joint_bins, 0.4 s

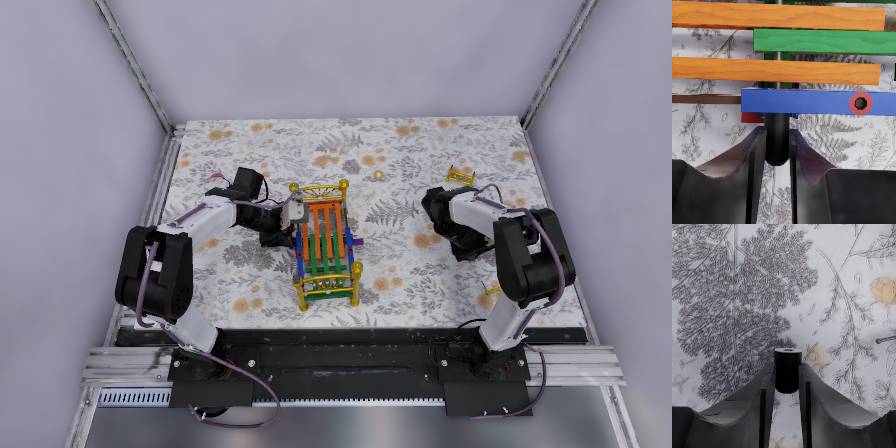R joints 16 100 58 -61 43 108, 264 -324 41, 3 -70 -71, -100 -5 1, 16. L joints -15 94 57 -36 41 63, 295 145 67, 7 -69 -72, -100 -10 0, 15. Camera -180 10 949, 51 2 -86, 0 -100 -2

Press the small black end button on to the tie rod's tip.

128 128 129 127 128 128 0 122 142 144 117 130 140 0
